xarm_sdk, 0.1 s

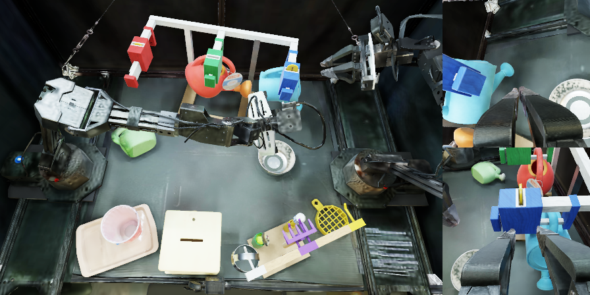R 184 -270 317, 14 92 -37, 99 -16 -3, 20. L 75 -167 243, 49 -72 -49, -83 -22 -51, 0. Camera -317 -1 840, 45 -1 -89, 2 -100 2
right.set_servo_cartesian([184.2, -269.6, 316.6, -176.1, -68.3, 76.8])
right.set_gripper_position(279)
left.set_servo_cartesian([75.4, -167.4, 243.1, -134.1, -44.9, -111.0])
left.set_gripper_position(0)

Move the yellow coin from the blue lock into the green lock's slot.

right.set_servo_cartesian([183.9, -260.8, 334.0, -180.6, -70.1, 80.0])
right.set_gripper_position(283)
left.set_servo_cartesian([75.1, -167.5, 243.1, -134.1, -44.9, -111.0])
